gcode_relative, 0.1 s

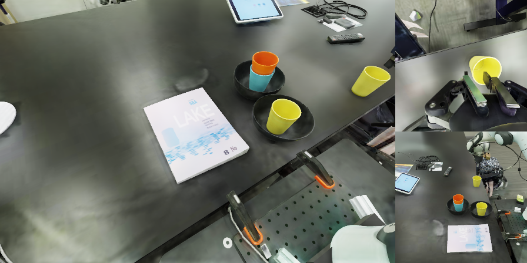R 323 -551 114, 2 13 -99, 18 98 13, 38. Camera 145 276 469, 51 -30 -81, -47 -88 3

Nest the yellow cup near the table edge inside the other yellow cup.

G4 P0
